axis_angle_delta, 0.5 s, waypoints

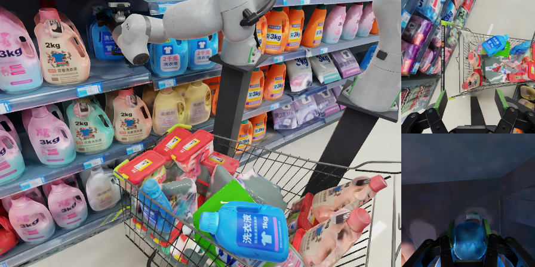R 262 -822 1159, -31 -90 31, -95 32 -1, 53. L 349 342 1405, 48 0 -88, 2 -100 2, 88. Camera 1058 193 1454, -68 -40 -61, -56 83 8

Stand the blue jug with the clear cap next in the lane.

right position: -0.3 0.2 0.3; rotation: -0.34 0.90 -0.28 1.6; gripper: 1.2
left gripper: 8.8
